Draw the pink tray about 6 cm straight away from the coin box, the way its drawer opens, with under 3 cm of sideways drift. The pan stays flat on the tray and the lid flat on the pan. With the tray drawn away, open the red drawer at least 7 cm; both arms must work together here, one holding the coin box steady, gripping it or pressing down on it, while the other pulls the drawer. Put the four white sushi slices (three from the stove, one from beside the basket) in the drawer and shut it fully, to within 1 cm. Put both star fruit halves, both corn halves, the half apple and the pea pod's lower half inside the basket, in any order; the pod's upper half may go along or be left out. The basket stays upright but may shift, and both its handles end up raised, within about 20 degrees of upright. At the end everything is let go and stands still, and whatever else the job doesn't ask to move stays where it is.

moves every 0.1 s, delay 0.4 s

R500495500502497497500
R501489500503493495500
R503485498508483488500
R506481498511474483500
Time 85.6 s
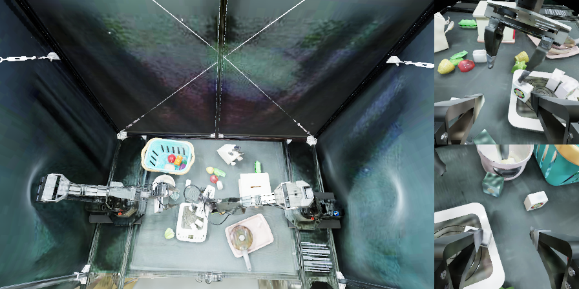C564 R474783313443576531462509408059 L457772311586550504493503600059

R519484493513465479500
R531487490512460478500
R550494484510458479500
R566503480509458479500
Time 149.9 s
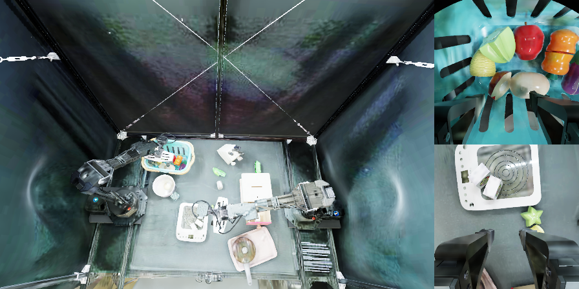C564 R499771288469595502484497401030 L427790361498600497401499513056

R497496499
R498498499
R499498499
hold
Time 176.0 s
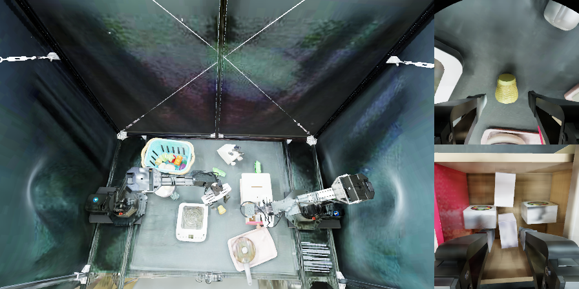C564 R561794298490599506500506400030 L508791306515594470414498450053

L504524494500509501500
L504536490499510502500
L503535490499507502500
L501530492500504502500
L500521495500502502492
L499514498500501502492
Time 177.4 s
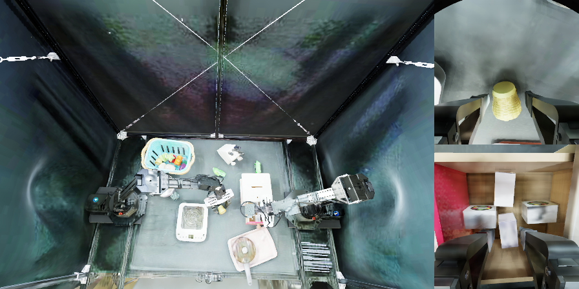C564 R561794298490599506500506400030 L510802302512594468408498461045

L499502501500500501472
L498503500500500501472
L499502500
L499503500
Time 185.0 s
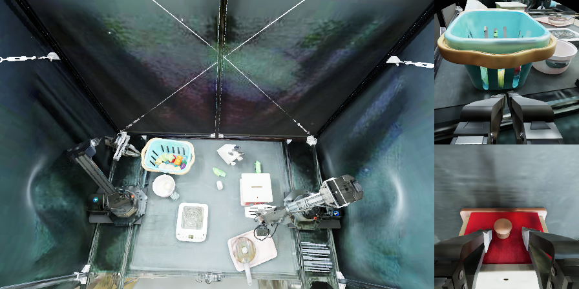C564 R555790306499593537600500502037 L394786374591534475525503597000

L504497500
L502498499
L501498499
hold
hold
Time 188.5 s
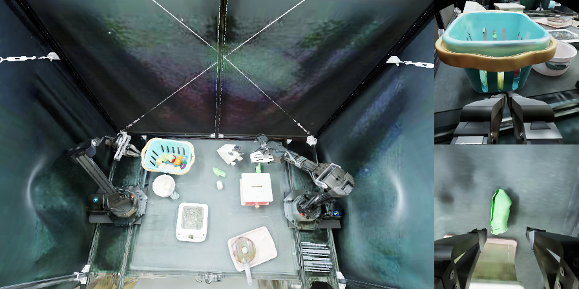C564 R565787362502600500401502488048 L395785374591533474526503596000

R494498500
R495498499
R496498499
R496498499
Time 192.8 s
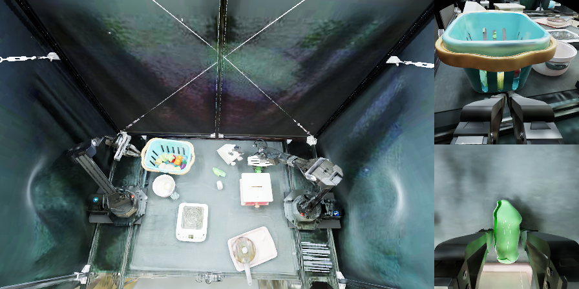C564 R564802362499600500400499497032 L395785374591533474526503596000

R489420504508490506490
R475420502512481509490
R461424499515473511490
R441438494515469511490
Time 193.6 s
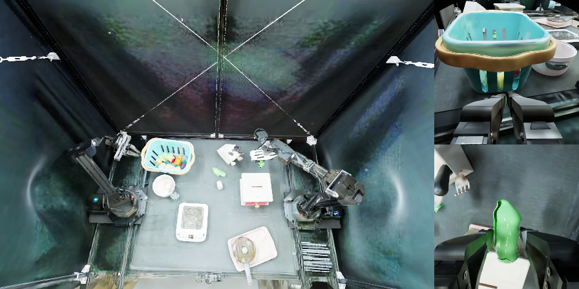C564 R554765361487598513406492467032 L395785374591533474526503596000

R414478496510478508490
R414482498509481508490
R414484500509482508490
R414486503509484508490
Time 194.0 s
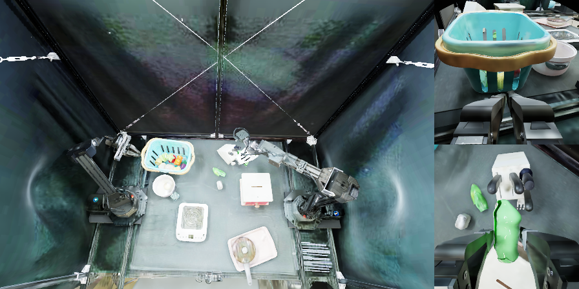C564 R528755358474595519423491437032 L395785374591533474526503596000

R415487505510485509490
R419490506510486509490
R423491507510486509490
R426496509511486510490
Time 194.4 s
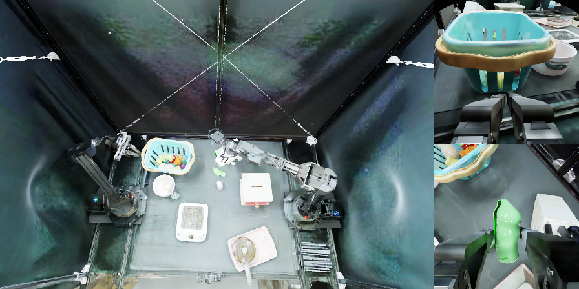C564 R499753359464591521439494421032 L395785374591533474526503596000

R429499510512486511490
R432510514516486513490
R434519515520485514490
R445530516518487513490
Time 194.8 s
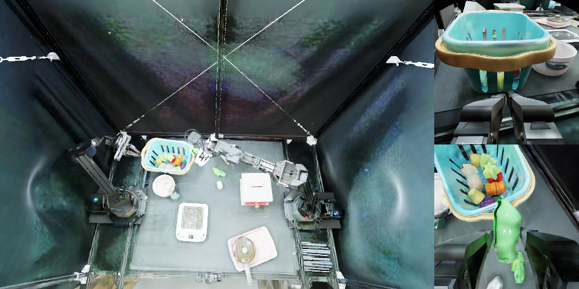C564 R473756364454585524453500412032 L395785374591533474526503596000

R455534515514490512490
R468527514509495509490
R476518511506498507490
R483504508504499506490
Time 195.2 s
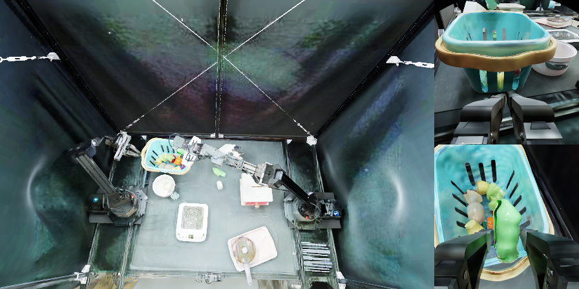C564 R452769370441575531468513406032 L395785374591533474526503596000

R487495506503499506490
R491490502502499504490
R494490499501499503490
R495488498500500502516
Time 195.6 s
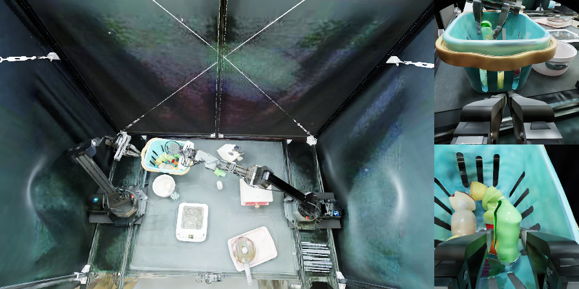C564 R444784375436570534471519406032 L395785374591533474526503596000

R495481499501500503516
R495481497501499503513
R496480498501499504500
R495481497501499504500
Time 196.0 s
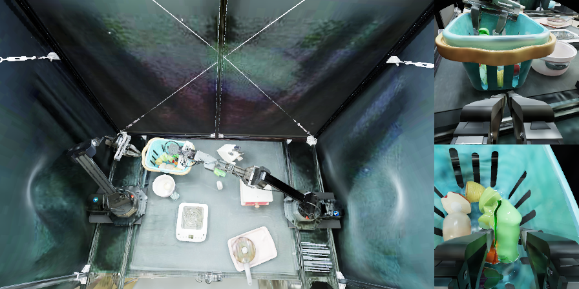C564 R443786376436569534471519406033 L395785374591533474526503596000

R497484497
R498483499
R498484497
R498486499
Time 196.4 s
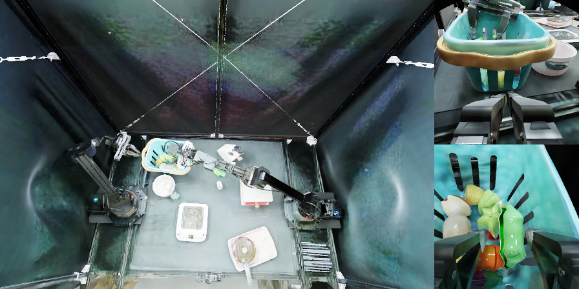C564 R443786376435568534471519406046 L395785374591533474526503596000

R498491499
R499494499
R498493499
R499495500
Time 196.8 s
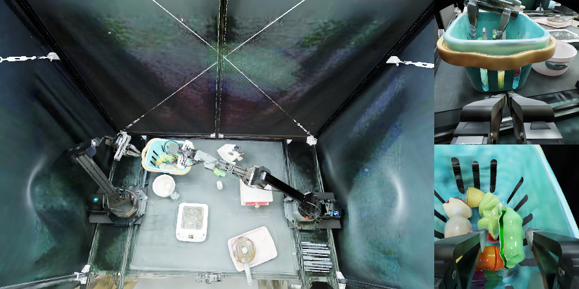C564 R443784376434567534471519406046 L395785374591533474526503596000

hold
R499498500
R499498500
hold
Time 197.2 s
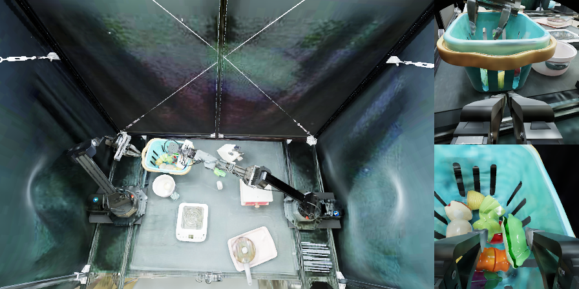C564 R442782376434567534471519406046 L395785374591533474526503596000

hold
R500502500
R501503500
R501503500
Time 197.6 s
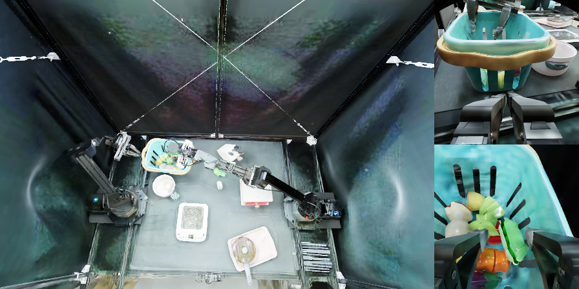C564 R442781376433566534471519406046 L395785374591533474526503596000

R500503500
R500503500
R500503500
R500503500
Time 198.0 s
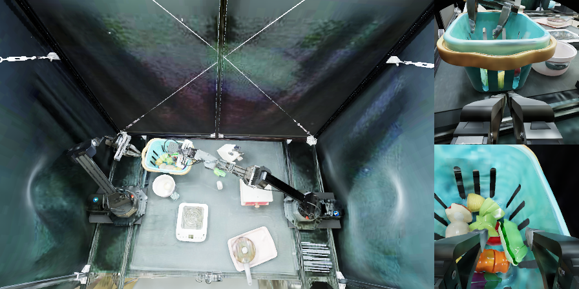C564 R442781376433566534471519406046 L395785374591533474526503596000

R500503500
R500505500
R501504500
R501504500
R501497499
R503492498
R507476496500505503500
R510460494501509506500
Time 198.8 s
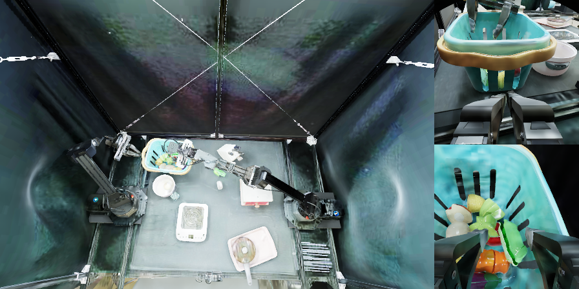C564 R442781376433566534471519406046 L395785374591533474526502596000

R517450491503511510500
R525454487503511510500
R535461484504510510500
R543466482504508509500
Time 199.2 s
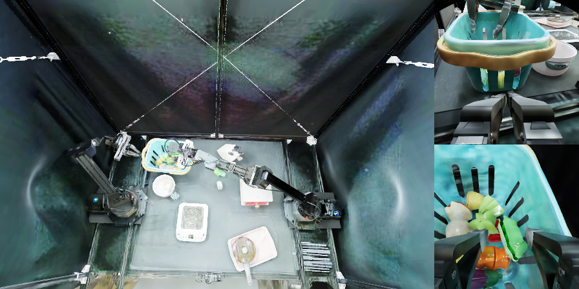C564 R444777375434565537465517408046 L395785374591533474526502596000

R551473481504507508500
R555480478504507508500
R553495480504508508460
R537503485504504505460
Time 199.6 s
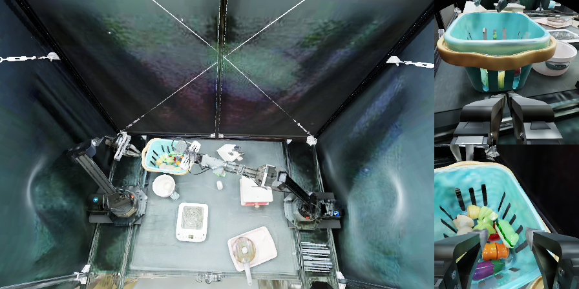C564 R455764370433556548449513415046 L395785374591533474526502596000

R538511485505504505468
R530529492505508509487
R522544497506510511500
R508555503507506506500
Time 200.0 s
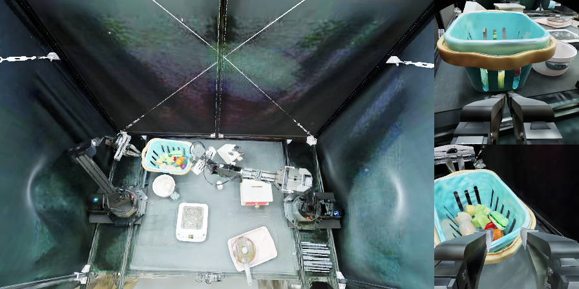C564 R471760364432548556439506421013 L395785374591533474526502596000

R500559507506503502500
R498548506504501499500
R500536505503500498500
R500519503
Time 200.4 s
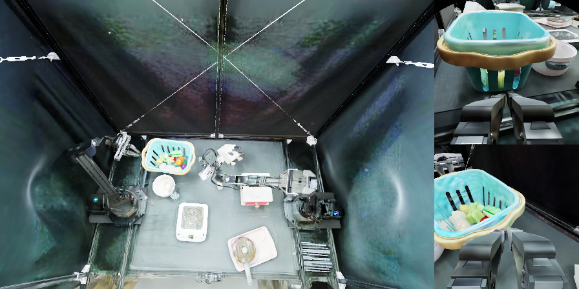C564 R479771362433537565429497429000 L395785374591533474526502596000

R501510503
R501505503
R501503503
R501503503
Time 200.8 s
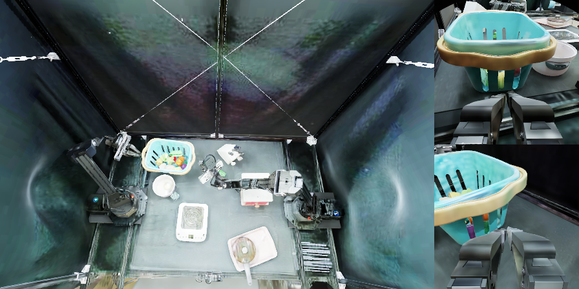C564 R478783363434535566429499429000 L395785374591533474526502596000

R502504502
R501504502
R501502502
R501502501
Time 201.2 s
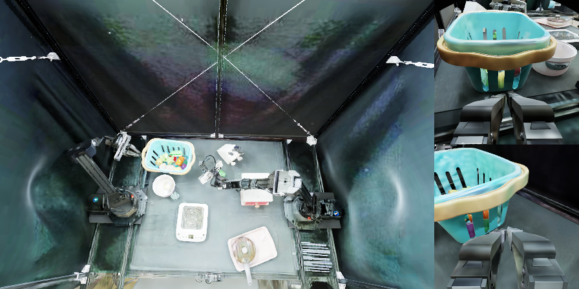C564 R477783363434535566429500429000 L395785374591533474526502596000

hold
hold
R496501502 L505501500
R491501503 L511501498
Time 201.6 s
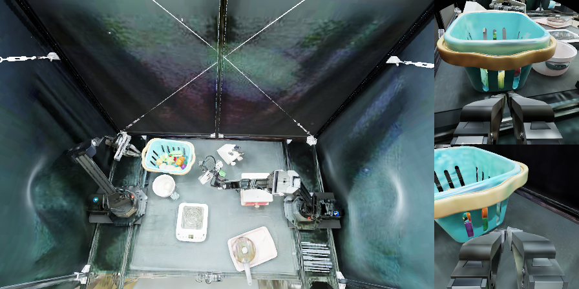C564 R478784364434535566429500429000 L395785374591533474526502596000

R481501503 L521502496
R475502504 L529501495501499500500
R480493503499500500500 L526495496
R487484501498499499500 L520490497502499501500
R494475498497499498500 L509480499502499503500
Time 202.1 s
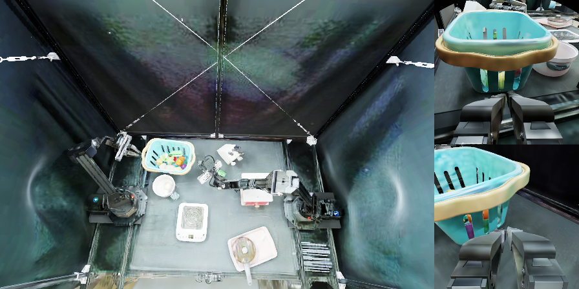C564 R475785365434535567429500430000 L398786373591533474526503597000

R498466499497500499500 L501473500501499504500
R497457500497500500500 L500468499501500504500
R495455501497500500500 L502466499502500504500
R491455502496500501500 L506466500502501504500
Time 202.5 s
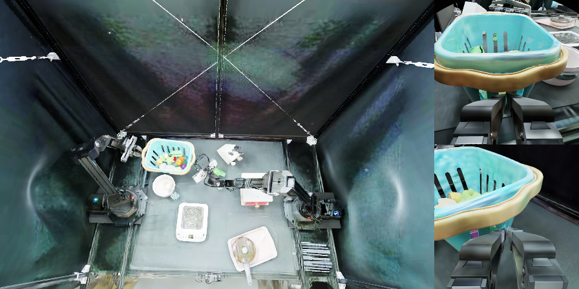C564 R470784365435538566429502429000 L405783372590535476525502597000

R488457501496500501500 L508467500502501504500
R485458501496500501500 L513468500502501504500
R483459501496501501500 L516468501503500504500
R479461502495501501500 L520470501503501503500
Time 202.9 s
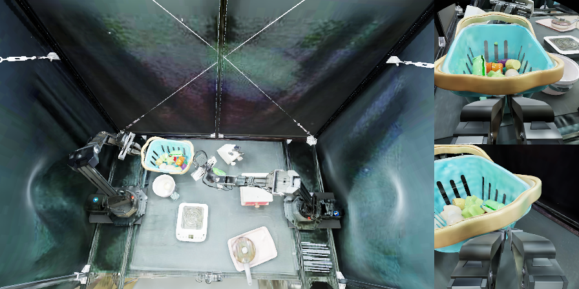C564 R469773365437543565430503429000 L405772372589540477524503597000

R477467501495500500500 L523472501503501503500
R473475501495500499500 L526476500503500503500
R471479502496500499500 L528478501503500504500
R470483501496500500500 L530482501502500504500
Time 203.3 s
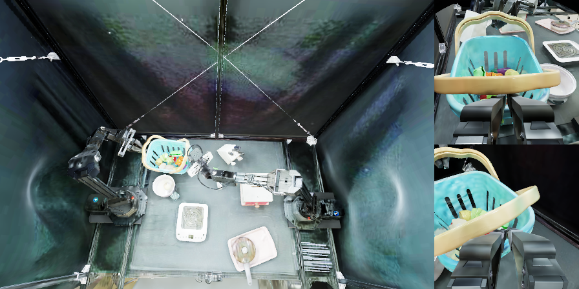C564 R463761366438546564429502429000 L410762371586545477524503597000

R469485500496500500500 L531485501503500503500
R474487499497499500500 L526489502503500502500
R479489498 L521492503502500502500
R487489497 L512495504
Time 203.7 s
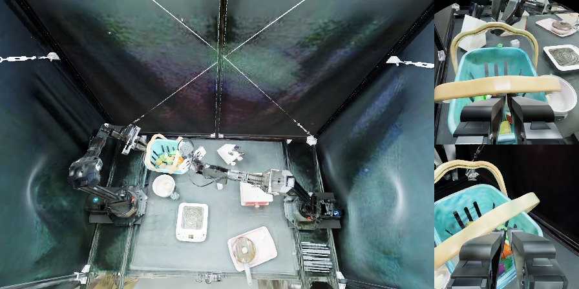C564 R454755368441551562428502430000 L419756370583550477525504597000

R492490496 L506496504
R495490496 L502496505
R496490496 L502496505
R496490496 L502496505
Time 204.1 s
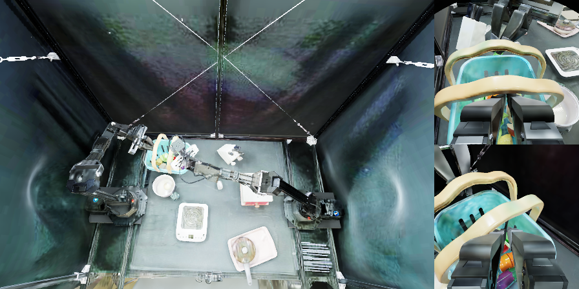C564 R448754369442554561428501431000 L427754369581553476526504597000

R496492496 L501498503
R498493497 L501499501
R498494497
R499495498
